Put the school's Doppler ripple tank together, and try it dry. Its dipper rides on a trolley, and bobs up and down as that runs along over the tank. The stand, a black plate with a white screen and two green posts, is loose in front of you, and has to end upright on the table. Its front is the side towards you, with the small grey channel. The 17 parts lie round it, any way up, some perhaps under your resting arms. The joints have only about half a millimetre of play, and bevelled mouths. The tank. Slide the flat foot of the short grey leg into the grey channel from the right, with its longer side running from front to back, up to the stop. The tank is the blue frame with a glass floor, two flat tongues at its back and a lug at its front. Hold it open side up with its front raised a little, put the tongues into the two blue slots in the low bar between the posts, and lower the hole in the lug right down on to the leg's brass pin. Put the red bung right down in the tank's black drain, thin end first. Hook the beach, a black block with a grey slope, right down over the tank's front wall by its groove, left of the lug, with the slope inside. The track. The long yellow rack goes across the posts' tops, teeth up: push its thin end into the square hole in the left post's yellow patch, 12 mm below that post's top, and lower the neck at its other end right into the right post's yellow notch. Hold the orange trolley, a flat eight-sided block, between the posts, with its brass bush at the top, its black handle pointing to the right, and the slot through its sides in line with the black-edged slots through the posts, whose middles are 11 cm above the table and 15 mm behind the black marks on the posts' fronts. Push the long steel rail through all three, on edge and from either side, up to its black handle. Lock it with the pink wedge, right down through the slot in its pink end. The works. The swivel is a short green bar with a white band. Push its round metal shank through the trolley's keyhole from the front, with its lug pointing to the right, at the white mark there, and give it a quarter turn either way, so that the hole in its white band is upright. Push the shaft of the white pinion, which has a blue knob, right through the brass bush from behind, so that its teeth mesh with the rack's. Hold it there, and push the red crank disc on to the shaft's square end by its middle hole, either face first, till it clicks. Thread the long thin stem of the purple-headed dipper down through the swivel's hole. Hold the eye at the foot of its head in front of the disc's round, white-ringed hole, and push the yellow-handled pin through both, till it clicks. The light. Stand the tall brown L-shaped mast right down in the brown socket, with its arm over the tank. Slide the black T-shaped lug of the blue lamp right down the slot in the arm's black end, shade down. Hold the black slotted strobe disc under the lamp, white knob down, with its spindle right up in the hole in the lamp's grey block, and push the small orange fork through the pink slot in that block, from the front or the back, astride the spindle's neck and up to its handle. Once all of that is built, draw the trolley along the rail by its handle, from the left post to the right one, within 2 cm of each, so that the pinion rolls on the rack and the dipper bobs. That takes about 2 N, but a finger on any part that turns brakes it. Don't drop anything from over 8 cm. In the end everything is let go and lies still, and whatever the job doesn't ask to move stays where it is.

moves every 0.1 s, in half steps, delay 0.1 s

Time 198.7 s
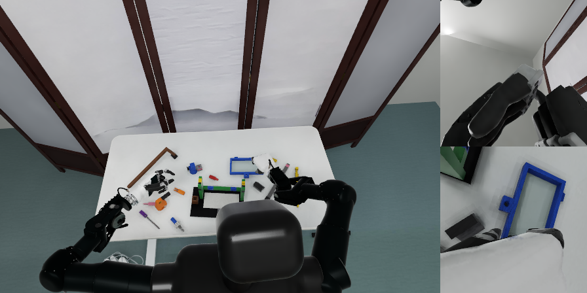C555 R541777407473595515469476592037e595696334 L453731370589459518496533594026e388702280

R453470515510444471500
R445476509510442471500
R443484503510442471500
R443488500511444473500
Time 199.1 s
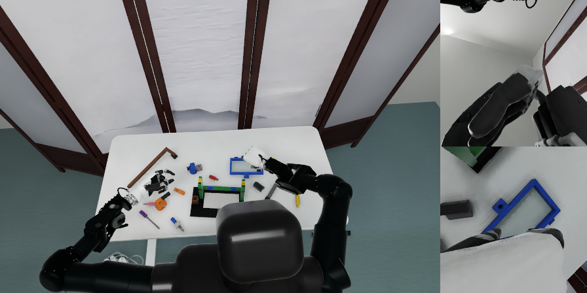C555 R533773409488598513429483568037e589691336 L453731370589459518496533594026e388702280

R463498489509452477500
R482508481508460481500
R508520475507454477500
R521526472508444472500
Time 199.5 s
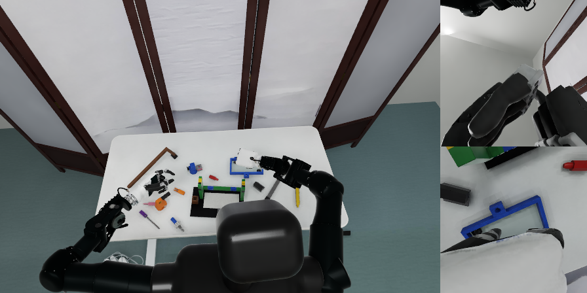C555 R527774406501599517407494537037e583690337 L453731370589459518496533594026e388702280

R523532481507452477500
R520538486505462481500
R509536492502480490500
R502530499
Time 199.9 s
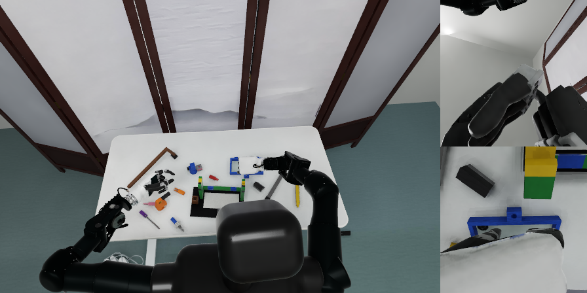C555 R532780403510597523401509506037e581693338 L453731370589459518496533594026e388702280

R500522500
R499516498
R499508498
R499504498e509510498
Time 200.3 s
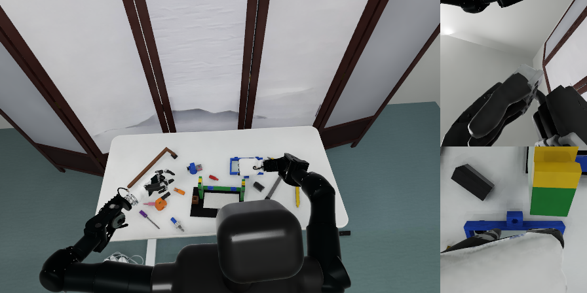C555 R532784403510597523401509505037e580697338 L453731370589459518496533594026e388702280

Re509508498
R507504499
R506502501
R503502500
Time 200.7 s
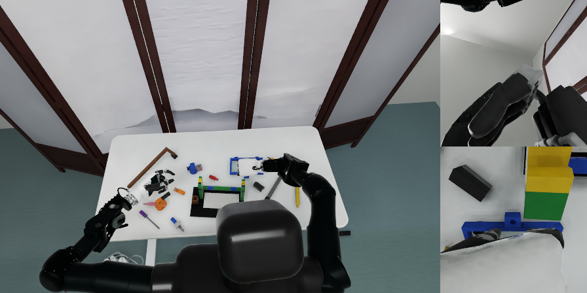C555 R532784403510597523401509505037e581698338 L453731370589459518496533594026e388702280

hold
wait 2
R503514503
R503526503
R499532498
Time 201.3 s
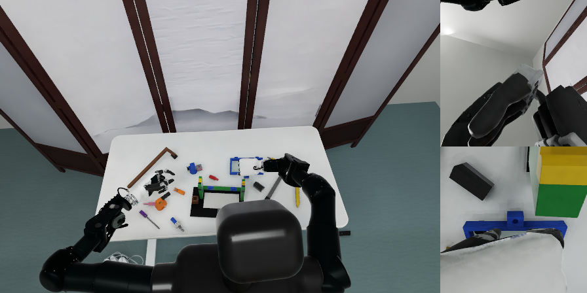C555 R533785404510597524401509506037e581699338 L453731370589459518496533594026e388702280

R495522497
R496516498
R494516499
R497516500
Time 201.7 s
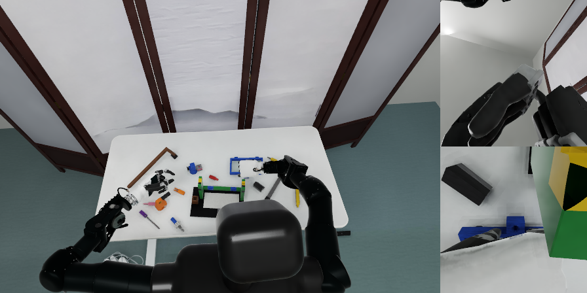C555 R533789404510597524401509506037e579703338 L453731370589459518496533594026e388702280

R496516498
R496514498
R495514497
R494512499e502522496
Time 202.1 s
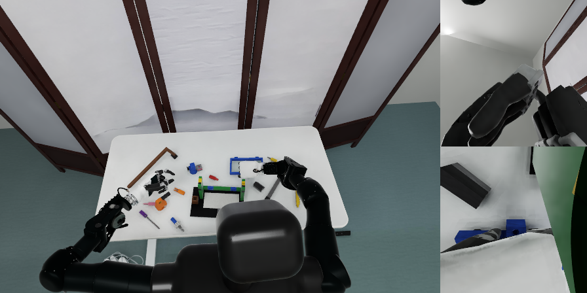C555 R533792404510597524401509506037e578707338 L453731370589459518496533594026e388702280

R494508499e505518496
R503510495
R499504496
hold
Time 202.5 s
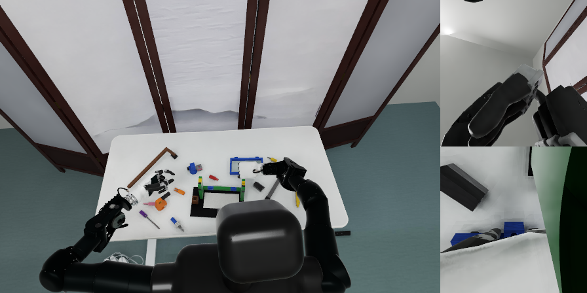C555 R533793404510597523401509505037e579709337 L453731370589459518496533594026e388702280

hold
hold
R499500498500500500460
R499500498500500500460
R500500500500500500479
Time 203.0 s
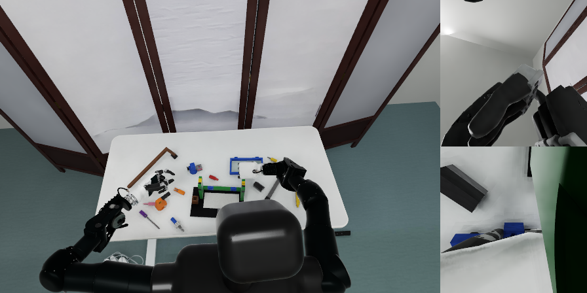C555 R533793404510597523401509505026e579708337 L453731370589459518496533594026e388702280

R500500500500500500479
R500500500500500500479
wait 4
R497452497501500502490
R498406494504498505490
R505372506510502510490
R510372510513508510490
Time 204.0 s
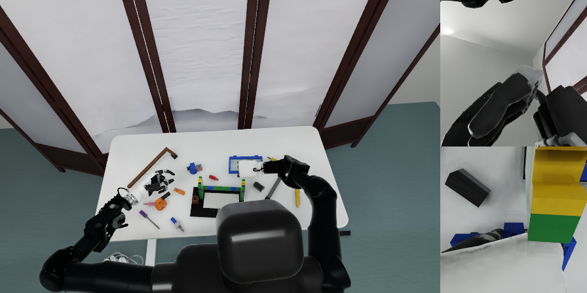C555 R532783402508597524400507504026e584699337 L453731370589459518496533594026e388702280

R503392495510508510490
R496408483507504512490
R487436462503500510490e547462475
R481454451499500508490e541472474
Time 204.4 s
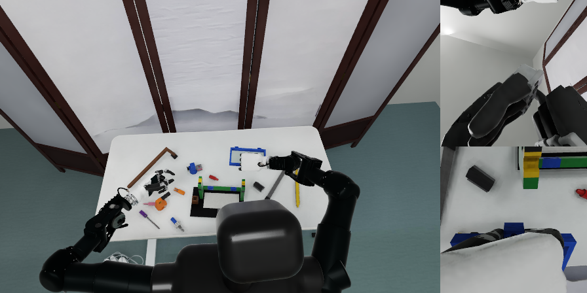C555 R531764398502596529400499508026e594685333 L453731370589459518496533594026e388702280

R484468446496500508490
R480470447498498507490
R474472443498498507490
R472472440496498508490
